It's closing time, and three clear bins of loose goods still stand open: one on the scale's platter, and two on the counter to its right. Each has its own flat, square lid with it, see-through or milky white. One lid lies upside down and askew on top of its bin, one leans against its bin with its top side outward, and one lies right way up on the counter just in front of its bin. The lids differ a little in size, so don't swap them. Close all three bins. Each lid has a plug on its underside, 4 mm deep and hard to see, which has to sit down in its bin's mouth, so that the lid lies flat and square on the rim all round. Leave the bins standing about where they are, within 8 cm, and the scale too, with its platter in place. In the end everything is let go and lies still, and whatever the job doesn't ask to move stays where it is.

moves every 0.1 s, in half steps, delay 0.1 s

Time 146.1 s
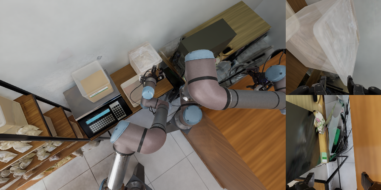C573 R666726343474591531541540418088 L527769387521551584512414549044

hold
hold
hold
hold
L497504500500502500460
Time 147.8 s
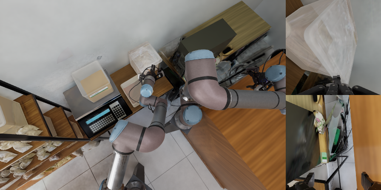C573 R666726343474591531541540418088 L526768391522550584512413548000

L489506515
L491506513
L492506512
L492506512
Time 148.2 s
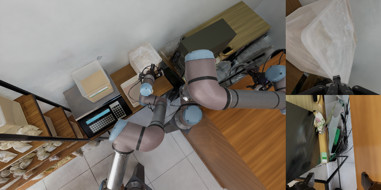C573 R666726343474591531541540418088 L525768393522550584512413548000

L492506509
L492506509
L492506509
L492506509
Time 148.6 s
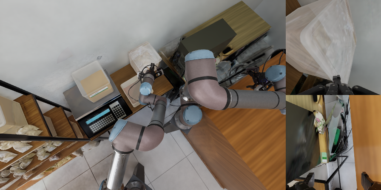C573 R666726343474591531541540418088 L524768394522550584512413548000

L493508507
L493508507
L493508507
L492508506
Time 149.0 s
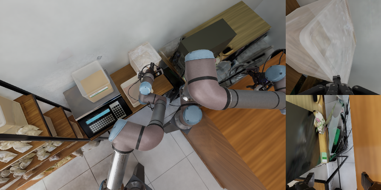C573 R666726343474591531541540418088 L524767395522550584512413548000

L492508506
L492508506
L492508506
L492508506
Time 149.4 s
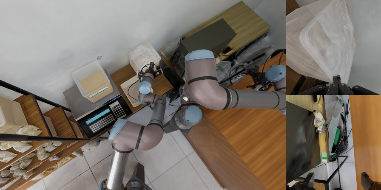C573 R666726343474591531541540418088 L523767396522550584512413548000

L492508506
L493508505
L494508503
L496508502
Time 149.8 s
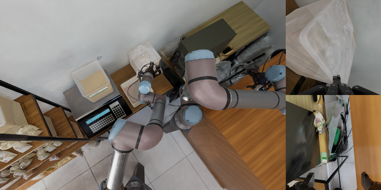C573 R666726343474591531541540418088 L523768396522550584512413548000

L496508502
L497508500
L497506500
hold
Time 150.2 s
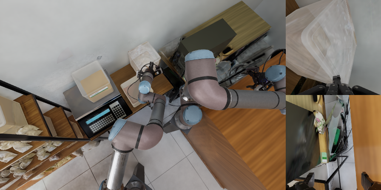C573 R666726343474591531541540418088 L523768397522550584512413548000

hold
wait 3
L498492490
L496486480
L495484476
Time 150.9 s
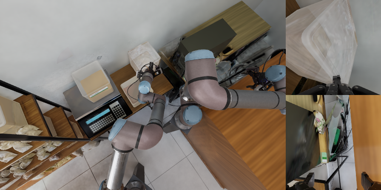C573 R666726343474591531541540418088 L522769396522550584512414549000

L492474471500500500540
L489474468500500500540
L486472465500500500540
L483472463500500500540
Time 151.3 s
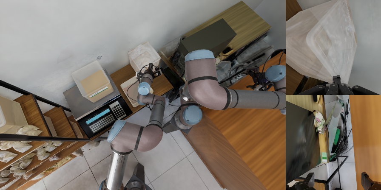C573 R666726343474591531541540418088 L521767393522551583512414549007

L485476470500500500540
L483474468500500500540
L483474468500500500540
L483472465500500500540
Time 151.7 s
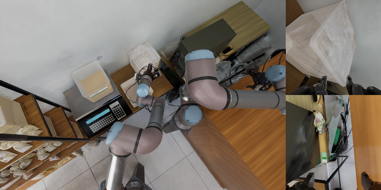C573 R666726343474591531541540418088 L519765389522551583512414549046

L481472464500500500536
L485476470501500499523
L483476468501500499510
L484474467503500500507
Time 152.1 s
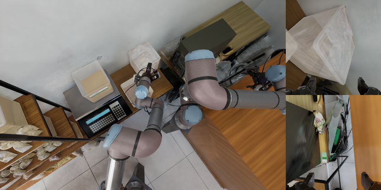C573 R666726343474591531541540418088 L517762385522551583512414550083

L481474464
L481472461
L483476468
L483476468
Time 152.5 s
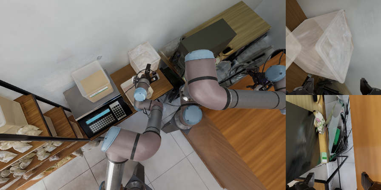C573 R666726343474591531541540418088 L515760381522550584512414549088

L483474468
L483472465
L481472464
L485476470
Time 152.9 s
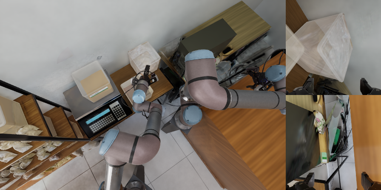C573 R666726343474591531541540418088 L513757377521550584512414549088

L485476470
L486478471
L486478471
L486478471
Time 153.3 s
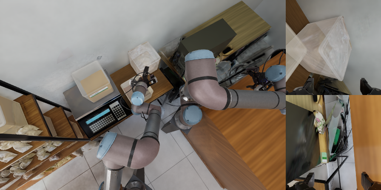C573 R666726343474591531541540418088 L511755373521550584512414549088

L487480472
L488480475
L489482479
L491484481
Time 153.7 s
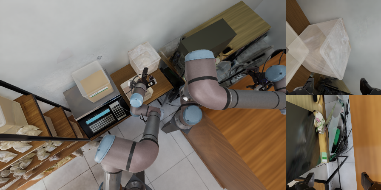C573 R666726343474591531541540418088 L510753370521550584512414549088

L491484483
L492486485
L492486485
L494488486
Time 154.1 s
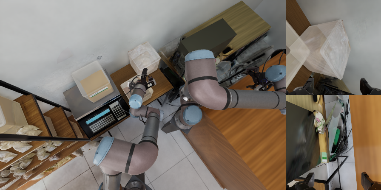C573 R666726343474591531541540418088 L509752368521550584512414549088

L494488486
L494488489
L495490490
L495490490
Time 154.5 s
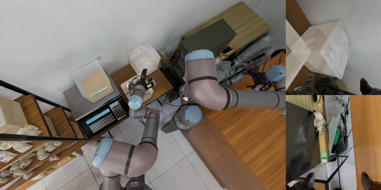C573 R666726343474591531541540418088 L508751367521550584512414549088

L497490492
L497490492
L497490492
L495492493
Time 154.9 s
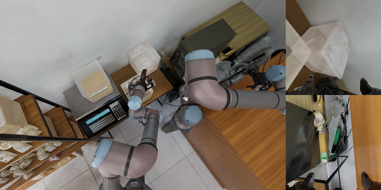C573 R666726343474591531541540418088 L508750366521550584512414549088

L495492493
L495492493
L495492493
L497490492
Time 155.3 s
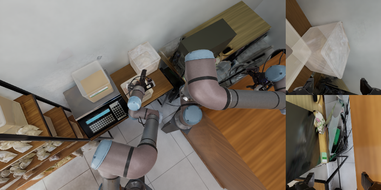C573 R666726343474591531541540418088 L507750365521550584512414549088

L497490492
L497490492
L497492494
L498494496
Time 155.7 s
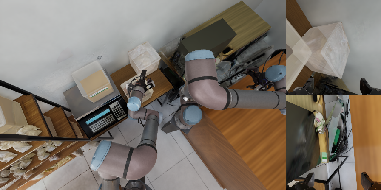C573 R666726343474591531541540418088 L507749364521550584512414549088

L499494499
L499496499
L499496499
L499496499
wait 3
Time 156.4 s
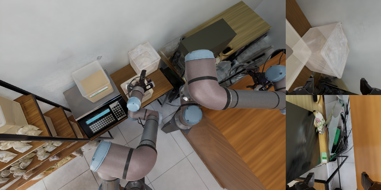C573 R666726343474591531541540418088 L506748364522550584512413549088

hold
hold
hold
hold
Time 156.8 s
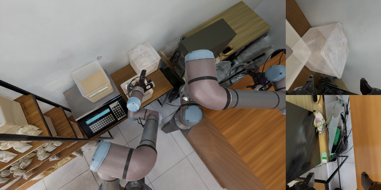C573 R666726343474591531541540418088 L506748364522550584512413548088

hold
hold
hold
hold
